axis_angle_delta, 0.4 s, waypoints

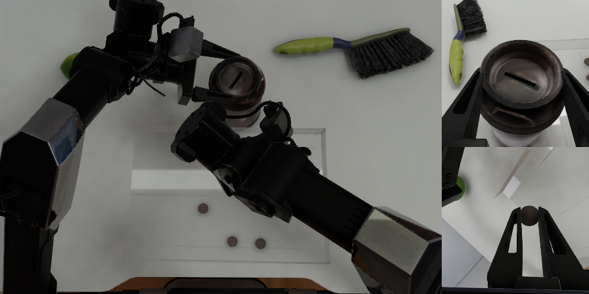R 289 26 147, 41 29 -87, -73 -47 -50, 18. L 406 -7 151, -10 -96 -26, -99 10 0, 67. Camera 103 1 876, 25 1 -97, 0 -100 -1

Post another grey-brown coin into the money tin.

right position: 3.6 -3.3 3.7; rotation: 0.60 0.37 -0.71 26.1; gripper: 0.4
left rotation: 0.27 -0.94 0.20 0.1; gripper: 6.0
